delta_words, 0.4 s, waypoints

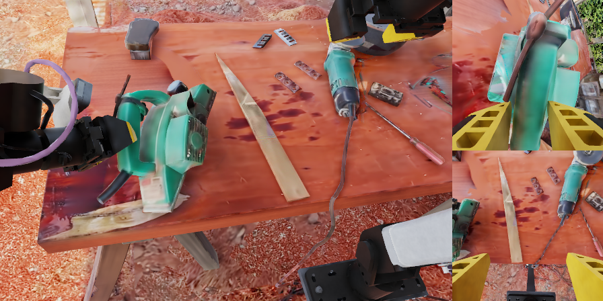R 232 261 422, -12 89 44, 98 3 20, 81. L -132 436 329, 63 52 58, 68 -73 -8, 35. Camera 556, 8 80 59, 100 -10 0

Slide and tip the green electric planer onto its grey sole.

R left 49 down 28 away 18 tipnear 3 cw 4 tipleft 1 close 1 L right 2 down 18 near 4 tipnear 2 ccw 3 tipleft 16 close 35
